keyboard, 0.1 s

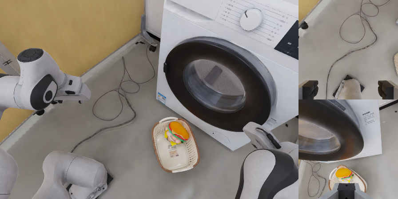R 352 576 157, -8 83 55, 66 46 -60, 0. L -337 656 364, 1 100 2, 100 -1 -2, 78. Camera 1121, 0 87 49, 100 0 0

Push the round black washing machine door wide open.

R> d6 r19 w9 i3 e1 j1 L> a19 r13 s1 q3
